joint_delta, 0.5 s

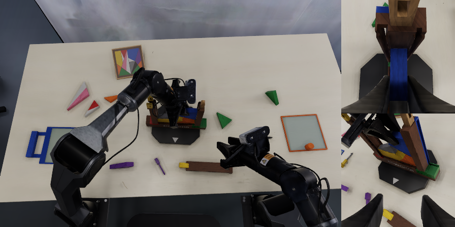R joints 17 41 -28 34 41 -17, 180 -156 224, 56 54 -63, 40 -84 -36, 38. L joints -31 114 -93 -30 61 71, 315 -47 158, -4 -50 -86, -100 8 0, 16. Camera 7 6 907, 37 0 -93, -3 -100 -1

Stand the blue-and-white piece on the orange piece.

R500500500500500500501 L496507509496485506484
